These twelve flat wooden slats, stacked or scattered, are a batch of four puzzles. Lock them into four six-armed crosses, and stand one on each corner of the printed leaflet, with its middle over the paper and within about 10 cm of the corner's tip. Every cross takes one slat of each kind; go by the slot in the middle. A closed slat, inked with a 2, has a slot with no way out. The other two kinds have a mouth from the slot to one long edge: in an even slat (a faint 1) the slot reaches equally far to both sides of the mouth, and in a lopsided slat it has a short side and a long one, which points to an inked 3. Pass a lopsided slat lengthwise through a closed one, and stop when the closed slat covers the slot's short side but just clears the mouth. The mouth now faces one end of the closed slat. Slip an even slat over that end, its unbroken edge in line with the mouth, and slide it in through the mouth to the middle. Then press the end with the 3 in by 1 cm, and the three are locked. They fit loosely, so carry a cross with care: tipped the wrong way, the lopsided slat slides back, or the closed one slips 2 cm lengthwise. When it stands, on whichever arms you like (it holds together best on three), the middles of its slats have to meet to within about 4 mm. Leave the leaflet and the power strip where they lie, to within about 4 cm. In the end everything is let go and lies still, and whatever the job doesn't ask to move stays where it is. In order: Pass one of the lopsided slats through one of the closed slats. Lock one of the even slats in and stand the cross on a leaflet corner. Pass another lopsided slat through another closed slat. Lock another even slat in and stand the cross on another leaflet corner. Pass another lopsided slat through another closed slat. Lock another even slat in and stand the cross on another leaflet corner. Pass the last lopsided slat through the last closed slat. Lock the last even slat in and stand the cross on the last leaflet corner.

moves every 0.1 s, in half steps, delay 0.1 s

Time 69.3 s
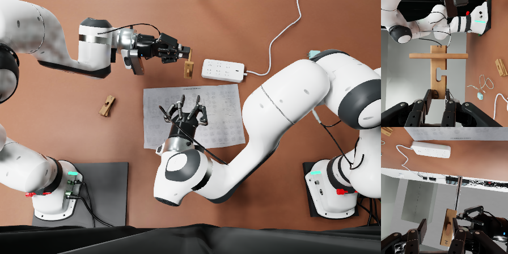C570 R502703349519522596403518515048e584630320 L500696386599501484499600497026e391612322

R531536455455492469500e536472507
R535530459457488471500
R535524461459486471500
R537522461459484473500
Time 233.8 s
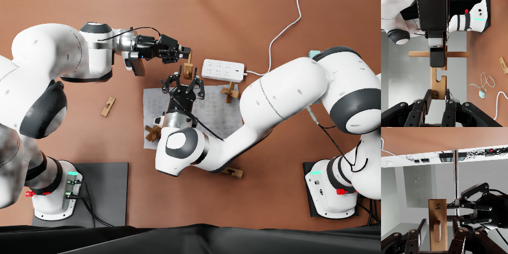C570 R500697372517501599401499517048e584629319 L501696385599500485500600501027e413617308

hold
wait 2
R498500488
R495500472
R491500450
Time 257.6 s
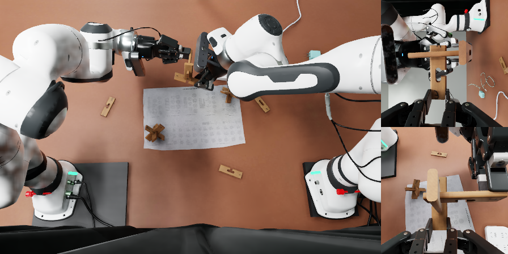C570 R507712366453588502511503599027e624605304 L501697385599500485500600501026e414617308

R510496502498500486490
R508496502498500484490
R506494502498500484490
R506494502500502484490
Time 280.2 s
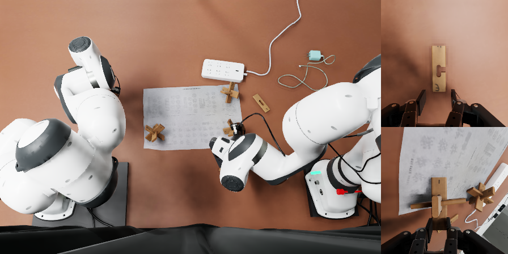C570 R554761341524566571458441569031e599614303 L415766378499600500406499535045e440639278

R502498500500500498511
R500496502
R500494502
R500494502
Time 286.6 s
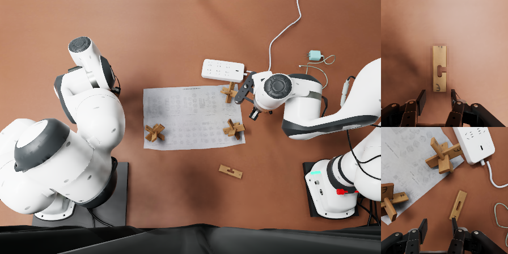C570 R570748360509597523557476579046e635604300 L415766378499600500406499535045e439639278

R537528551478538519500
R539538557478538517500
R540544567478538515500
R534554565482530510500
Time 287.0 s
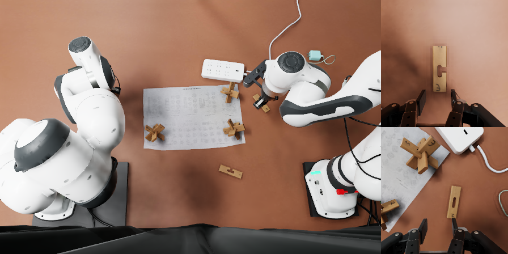C570 R575751366503600508574492566046e634604303 L415766378499600500406499535045e439639278

R525560559488522506500
R519560550494514502500
R515556540496510500500
R513550532
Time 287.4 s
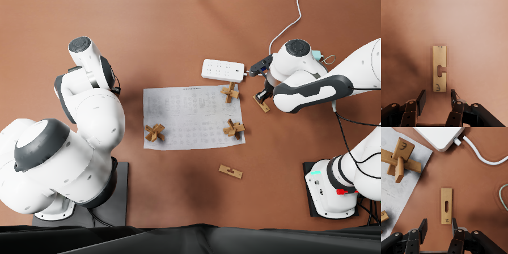C570 R579757372499600500583501556046e628606310 L415766378499600500406499535045e439639278

R511544526
R509538522
R508534518
R506530516
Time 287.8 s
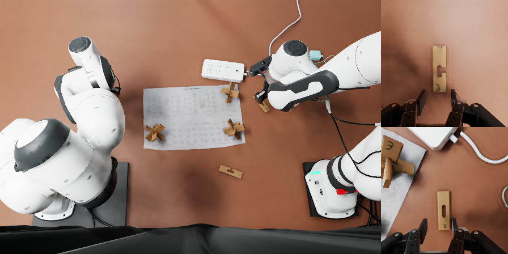C570 R580762373500600498584501555046e622607313 L415766378499600500406499535045e439639278

R504530514
R502528512
R502524512
R502518512
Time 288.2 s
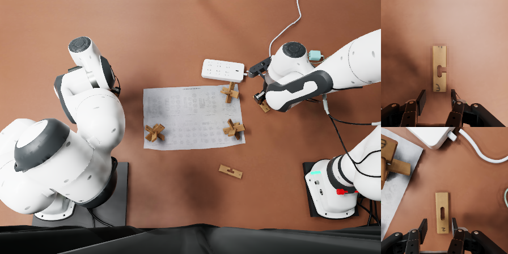C570 R580765374500600498584501554046e620608315 L415766378499600500406499535045e439639278

R502514512
R502510512
R504510512
R504510512
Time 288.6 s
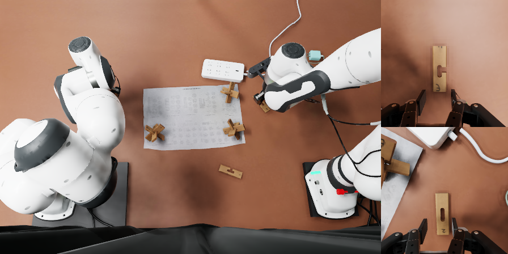C570 R580766374500600498584501555046e618609316 L415766378499600500406499535045e439639278

R504510510
R504508506
R502504504
hold
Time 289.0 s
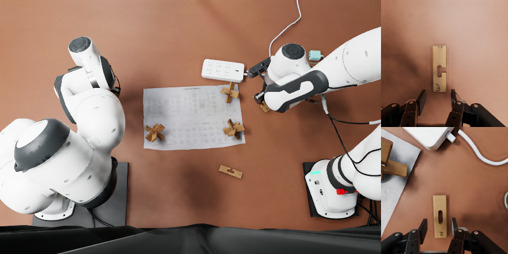C570 R580767375500600500584500555046e617609317 L415766378499600500406499535045e439639278

hold
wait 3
R500512496 L500514500500502498500
R500522496 L500522500
R502526496 L500528500500504498500
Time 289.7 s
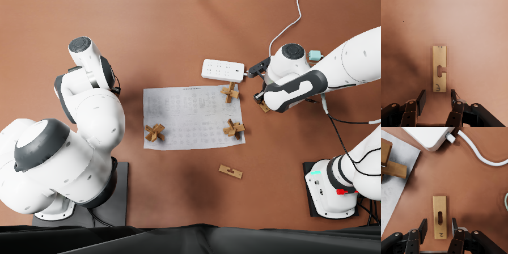C570 R580767375499600500584501555046e617610317 L415766378499600500406499535045e439639278

R504530496 L500532502
R504528498 L500530508
R502526500 L500530512
R500524502 L500528514
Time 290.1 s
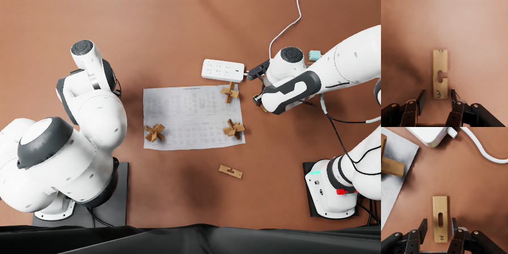C570 R580771375499600500584501555046e614611319 L415769376498600499406499535045e440639279

R500518504 L502522516
R500516504 L502522516
R500516504 L502522516
R500512502 L502520516
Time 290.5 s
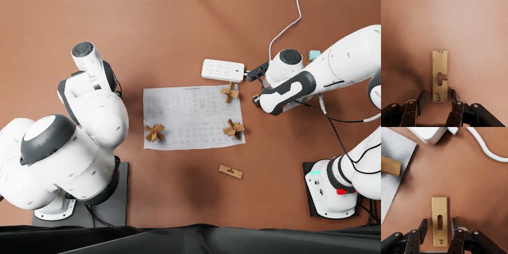C570 R580774375500600499584501555046e612613321 L415771376499600499406499535045e441640280

R500508502 L500516516
R500506502 L500512518
L500510518
L500510518
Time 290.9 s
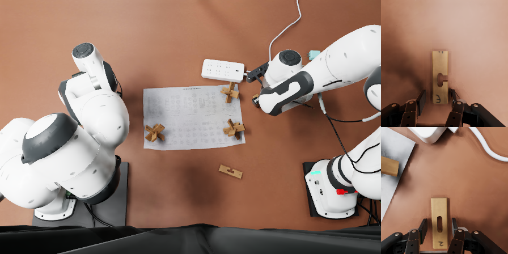C570 R580775375500600499584501555046e611613322 L415772376499600499406500535045e441640281

L500510516
L498508514
L498506510
L498502508
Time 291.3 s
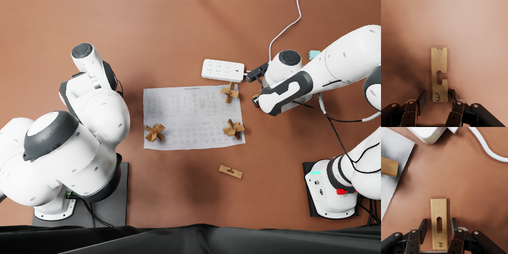C570 R580775375500600500583500555046e611614322 L416773377501600500407501536045e441641282

L498502504
hold
hold
hold
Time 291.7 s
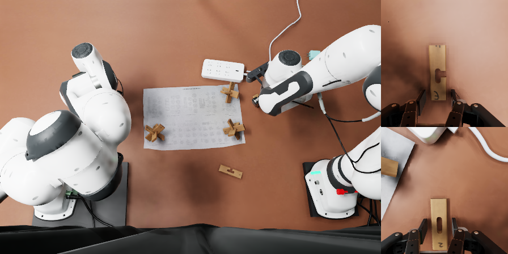C570 R580775375500600500583500555046e610614322 L415774378500600500407500537045e442641283

hold
hold
hold
hold
R500498500502498500460 L502498498500500500460
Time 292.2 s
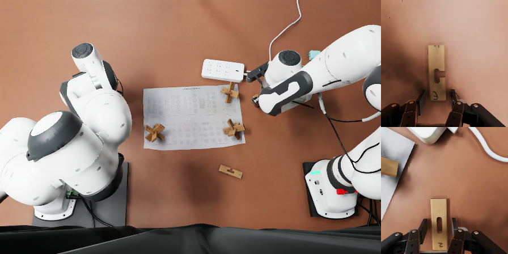C570 R580775375500600500583500555046e610614322 L415774378500600501407500537045e442642283

R500498500502498500460 L502498498500500500460
R500500498500500500460 L502498498500500500460
R500500496500500500469 L502498498500500500466
R502500496500500498473 L502498498500500500473
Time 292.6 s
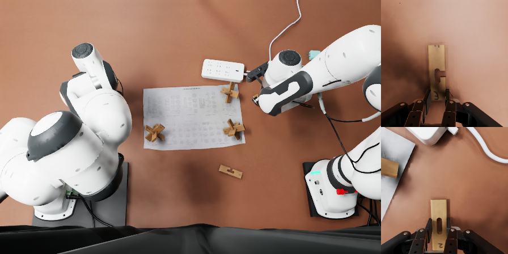C570 R580775375500600500583500555027e610614322 L415774378500600501407500537027e442642283

R502500496500500498473 L502498498500500500473
R502500496500500498473 L502498498500500500473
hold
hold
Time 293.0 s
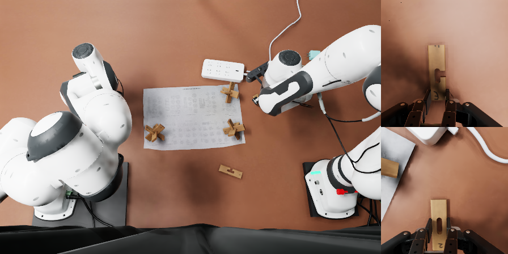C570 R580775375500600500583500555027e610614322 L415774378500600501407500537027e442642282

hold
hold
R504492500 L498490500
R504484500 L498484498
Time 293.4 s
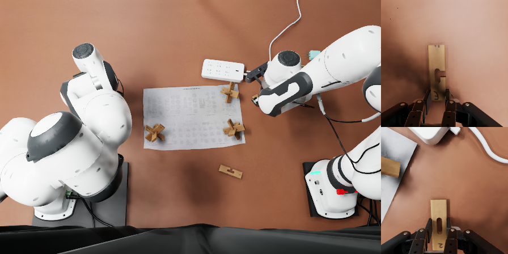C570 R580775375500600500583500556027e610614321 L416774378500600501407500537027e442642282

R504468500 L498468496
R502452498 L496458492
R490428494 L504440486
R480410492 L516430482494498500490
